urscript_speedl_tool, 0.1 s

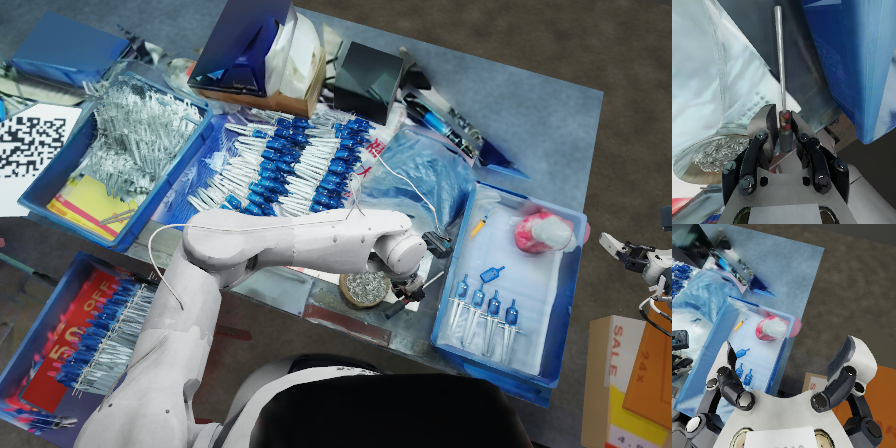R 537 734 246, 1 58 82, 100 0 -2, 126. L 171 980 185, 27 93 -23, 57 -35 -75, 16. Camera 1001, 0 94 34, 100 0 0

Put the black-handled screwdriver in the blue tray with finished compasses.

speedl(in_tool([0.000, 0.000, 0.000, 0.00, 0.00, 0.00]), a=5) # right
rq_move(0) # right
speedl(in_tool([0.010, -0.005, -0.046, 0.01, 0.05, 0.00]), a=5) # left
rq_move(255) # left
